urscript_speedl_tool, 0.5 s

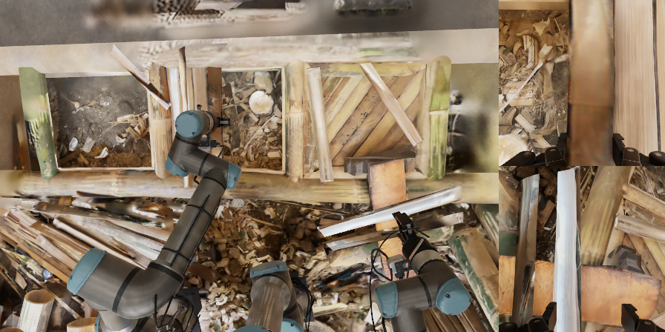R 269 1151 -287, -18 94 31, -29 -35 89, 72. L -328 1324 19, 0 100 4, -100 0 0, 50. Camera 1446, -15 98 -10, 99 15 0

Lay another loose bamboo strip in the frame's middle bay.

speedl(in_tool([0.000, 0.000, 0.000, 0.00, 0.00, 0.00]), a=5) # right
rq_move(45) # right
speedl(in_tool([0.000, 0.000, 0.000, 0.00, 0.00, 0.00]), a=5) # left
rq_move(71) # left
